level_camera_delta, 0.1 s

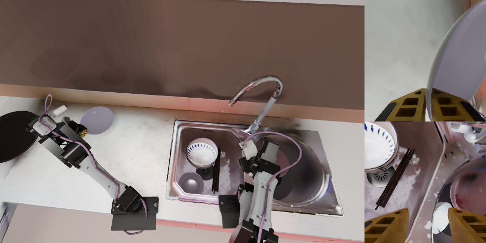R 293 863 348, -1 85 52, 93 -19 32, 44. L -492 873 505, 40 76 50, 49 -65 58, 4. Camera 1145, 0 84 54, 100 1 0

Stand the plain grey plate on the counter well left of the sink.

R512512501499513510501 L484526498498495499496
